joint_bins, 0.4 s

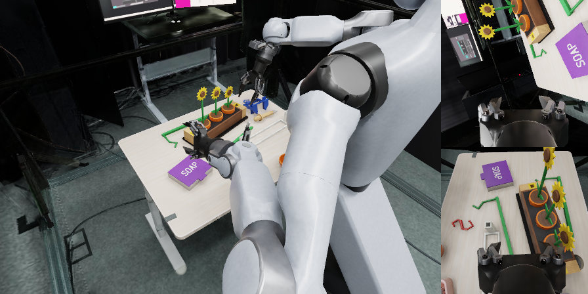R joints 11 56 -52 74 24 -28 -68, 542 -44 169, -2 49 -87, 100 3 0, 77. L joints 120 -40 -43 -137 64 32 10, 387 330 250, 94 7 -33, -34 28 -90, 77. Camera -252 611 825, 62 -41 -67, -56 -83 -1

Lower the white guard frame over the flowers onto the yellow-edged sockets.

129 118 109 145 126 123 139 223 118 108 128 125 142 114 145 222
